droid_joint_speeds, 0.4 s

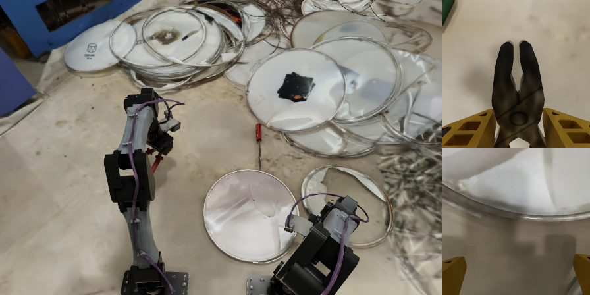R joints -41 77 35 -51 -8 -109, 143 -287 33, 5 13 -99, 93 -38 0, 93. L joints 6 122 113 -78 4 40, 423 222 137, 6 -7 -100, -57 -82 2, 36. Camera -116 -5 945, 56 1 -83, 3 -100 1

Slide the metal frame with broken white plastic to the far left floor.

[0.14, 0.14, -0.01, 0.16, -0.01, 0.14, 0.00, 0.00, -0.01, -0.01, 0.01, 0.00, 0.00, 1.00]
